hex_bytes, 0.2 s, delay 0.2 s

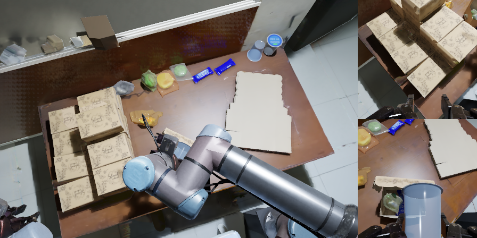R -3 888 133, 29 93 25, 89 -17 -42, 54. L -453 842 -36, 13 96 27, 91 0 -42, 45. Camera 1146, 0 95 30, 100 0 0

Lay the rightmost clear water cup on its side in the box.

7BC7EA8887F28807F7A768008008008008008007C3
